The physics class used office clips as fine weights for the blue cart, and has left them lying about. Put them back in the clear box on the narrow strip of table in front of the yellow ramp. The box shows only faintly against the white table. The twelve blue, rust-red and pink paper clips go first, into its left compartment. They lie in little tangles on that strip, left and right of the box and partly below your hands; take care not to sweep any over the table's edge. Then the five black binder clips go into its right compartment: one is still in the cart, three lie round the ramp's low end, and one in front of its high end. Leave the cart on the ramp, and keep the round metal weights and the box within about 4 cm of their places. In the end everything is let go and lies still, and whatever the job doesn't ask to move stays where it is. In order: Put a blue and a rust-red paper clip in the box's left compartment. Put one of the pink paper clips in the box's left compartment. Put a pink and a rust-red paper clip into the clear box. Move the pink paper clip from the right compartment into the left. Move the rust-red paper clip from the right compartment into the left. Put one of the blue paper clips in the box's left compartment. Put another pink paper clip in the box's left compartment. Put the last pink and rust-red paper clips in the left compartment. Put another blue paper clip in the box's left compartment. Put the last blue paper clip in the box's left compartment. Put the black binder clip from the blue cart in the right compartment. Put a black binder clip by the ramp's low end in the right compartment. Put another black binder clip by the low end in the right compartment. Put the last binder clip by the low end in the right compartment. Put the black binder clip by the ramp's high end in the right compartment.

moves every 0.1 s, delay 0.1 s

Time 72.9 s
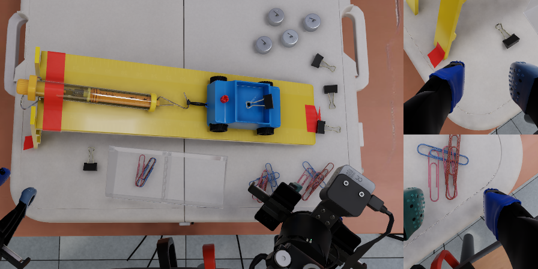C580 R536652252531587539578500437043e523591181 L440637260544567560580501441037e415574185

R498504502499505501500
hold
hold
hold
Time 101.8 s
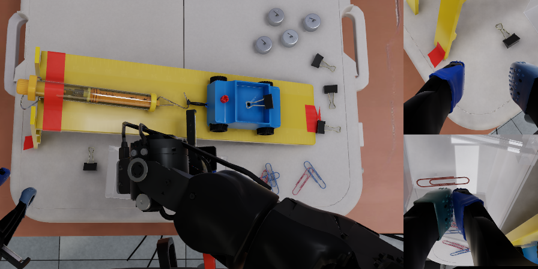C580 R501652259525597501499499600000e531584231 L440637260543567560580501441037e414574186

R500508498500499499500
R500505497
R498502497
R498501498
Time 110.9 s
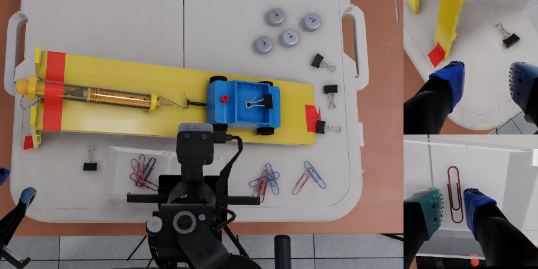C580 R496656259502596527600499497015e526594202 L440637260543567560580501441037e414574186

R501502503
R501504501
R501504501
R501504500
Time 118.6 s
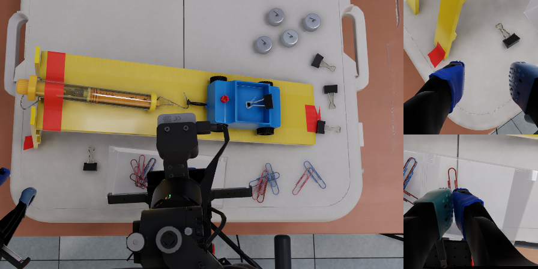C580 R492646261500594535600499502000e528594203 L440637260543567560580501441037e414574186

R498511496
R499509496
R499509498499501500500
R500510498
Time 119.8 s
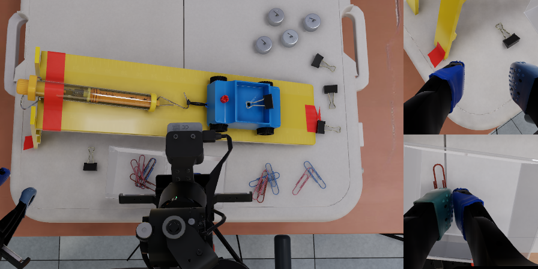C580 R493655260502594533600498499000e524594201 L440637260543567560580501441037e414574186

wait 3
R498504499500497502500
R497506499500493503500
R500507499499495501500
R504507500
R503506500
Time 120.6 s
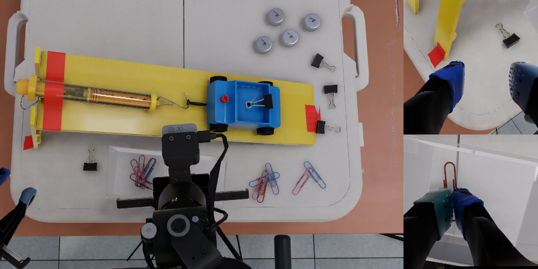C580 R491657260496594533600502505000e524594201 L440637260543567560580501441037e414574186

R502505500
R504504499
R506504498499502499500
R508503498499504498500
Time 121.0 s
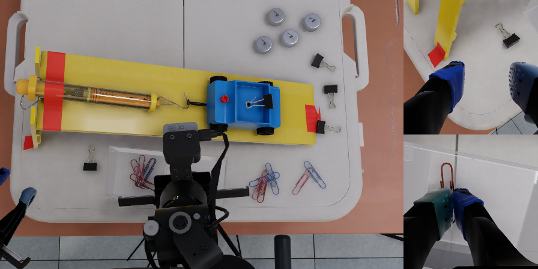C580 R491658261496594534600502505000e524594202 L440637260543567560580501441037e414574186

R510503497499505497500e505500501
R511503497499506497500e504500501
R513503498499506496500
R510503497499504497500
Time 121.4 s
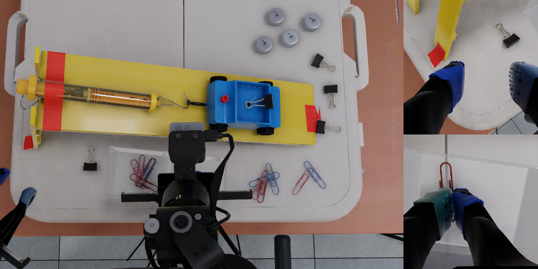C580 R493658261500594535600501499000e524594202 L440637260543567560580501441037e414574186

R510503497499504497500
R511503496499505497500
R510503496499504497500
R510503496499502498500
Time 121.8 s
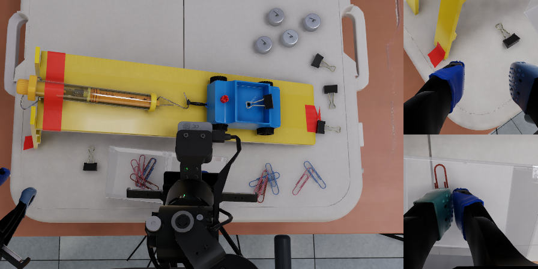C580 R496658261503594535600499494000e524594202 L440637260543567560580501441037e414574186

R511503496
R510503496
R507503496
R505503496
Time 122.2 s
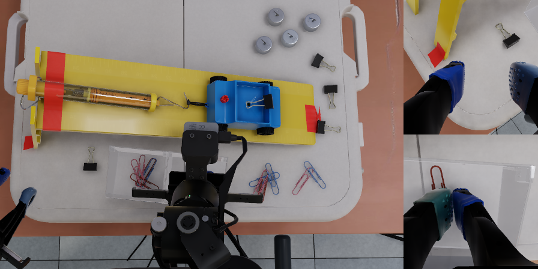C580 R497658261504593535600498493000e525594201 L440637260543567560580501441037e414574186

R505503496
R505503496
R505503496
R504502497
R504502497
R503502497
R503502497
R502502497
R501499498
R499495499
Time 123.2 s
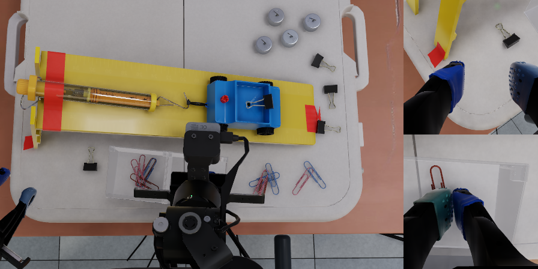C580 R498658261505594535600497493000e525594201 L440637260543567560580501441037e414574186

R496494500499497500515
R493493502501494502515
R490494503502492502511
R489495503503492502500
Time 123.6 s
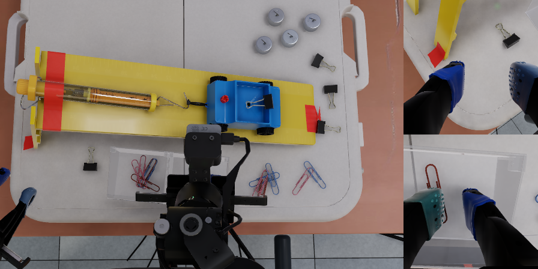C580 R499657260505595532600497496014e526594201 L440637260543567560580501441037e414574186

R491496504502494502500
R494496504502497502500
R495496505502499502500
R495495505
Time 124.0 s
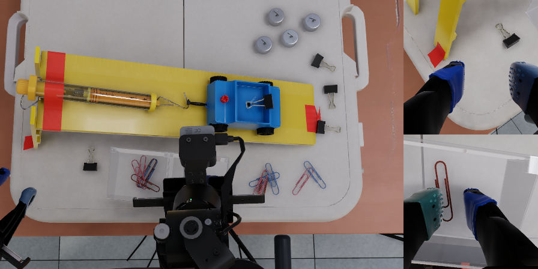C580 R497657259502595532600497501015e527594201 L440637260543567560580501441037e414574186

R495496505
R495496505503499501500
R496497504
R497498502
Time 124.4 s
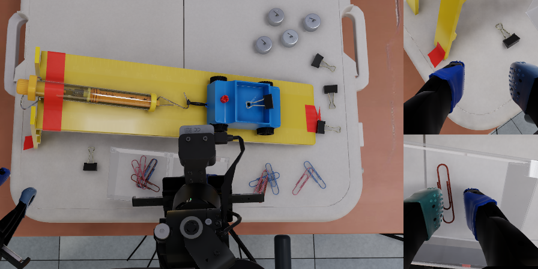C580 R497657260501594533600498501015e527594201 L440637260543567560580501441037e414574186

R498498501
R498498501
hold
hold
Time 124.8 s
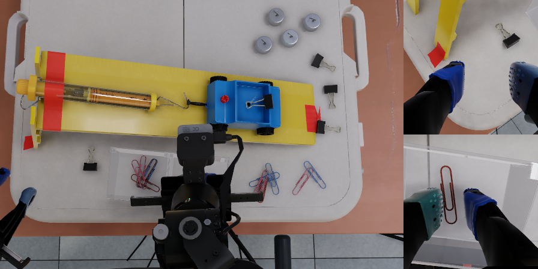C580 R497656260501594534600498501015e527594201 L440637260543567560580501441037e414574186

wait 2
R498501500498500500500
R496503500496501500500
R497504500497501500500
R499505500
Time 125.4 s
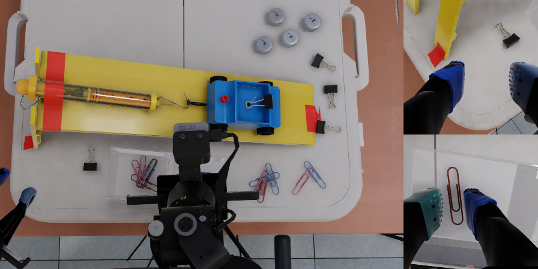C580 R495657260501594533600499502015e526594202 L440637260543567560580501441037e414574186

R501506498
R502506498
R502506498
R502506497
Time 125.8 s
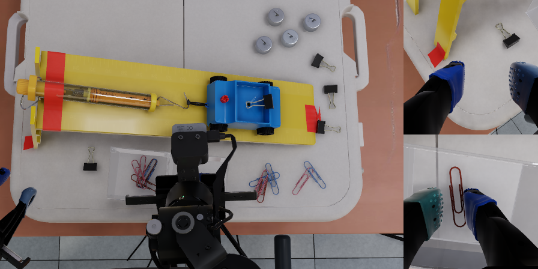C580 R495658260501594533600499502015e525594203 L440637260543567560580501441037e414574186

R503505496498500499493
R504505496497500499493
R504504497
R504504496
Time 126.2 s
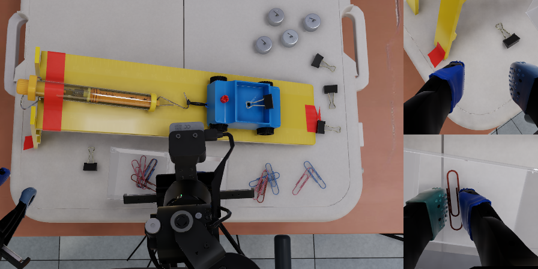C580 R494658261500594533600500502009e525594203 L440637260543567560580501441037e414574186

R504504497
R504504497
R504504497
R504504497
R504504497
R504504497
R504504496
R504504497
R504504497
R504504496
R504501497
R503499497
R502494498
R501489501
